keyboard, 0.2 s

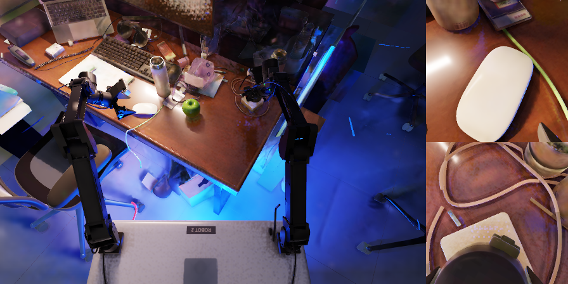R 199 797 708, -16 84 51, 95 0 30, 63. L -344 816 656, 65 69 33, 44 1 -90, 85. Camera 872, 1 87 50, 100 -2 0

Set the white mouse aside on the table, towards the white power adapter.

R> x15 L> d18 f18 w9
